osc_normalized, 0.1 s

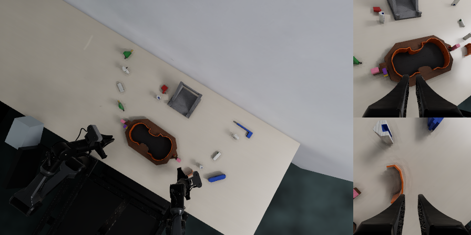R 213 -244 83, 9 -18 -98, -68 -73 7, 18. L 227 186 252, 51 -46 -73, -42 -87 25, 11. Camera 399 -84 1314, 7 5 -100, 50 -86 -1

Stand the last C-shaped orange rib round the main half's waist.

[0.001, 0.001, -0.017, 0.011, 0.002, -0.005, 0.64, 0.000, 0.000, 0.000, 0.000, 0.000, 0.000, 0.80]
